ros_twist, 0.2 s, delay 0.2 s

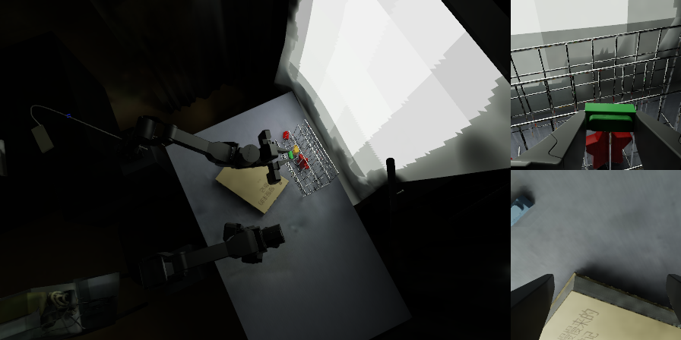R 315 -242 93, 16 25 -95, -85 52 0, 68. L 534 -60 159, 93 -20 -31, -22 -97 -4, 23. Camera 293 -323 1193, 11 24 -96, 91 -42 -1

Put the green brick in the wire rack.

right_twist: {linear: {x: 0.000, y: 0.000, z: 0.000}, angular: {x: 0.00, y: 0.00, z: 0.00}}
right_gripper: {position: 0.069}
left_twist: {linear: {x: 0.002, y: -0.004, z: -0.005}, angular: {x: 0.01, y: 0.01, z: 0.00}}
left_gripper: {position: 0.000}
